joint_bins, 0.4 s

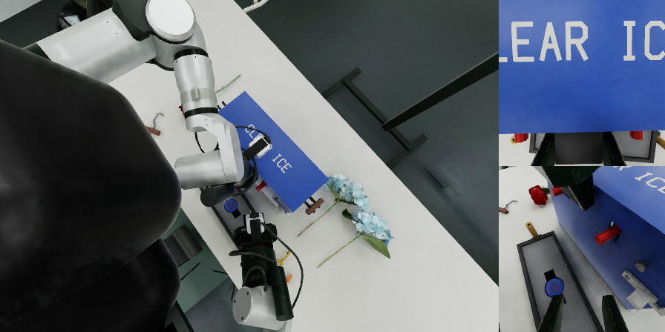R joints 12 -55 18 -132 -65 31 -132, 210 -136 200, 38 69 -62, 88 -48 0, 36. L joints -97 31 -89 -119 55 87 -33, 269 0 231, 31 3 -95, 10 -100 0, 40. Camera 202 -124 894, 12 18 -98, 82 -58 0

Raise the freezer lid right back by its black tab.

128 128 128 128 128 128 128 104 124 132 132 126 134 129 131 99
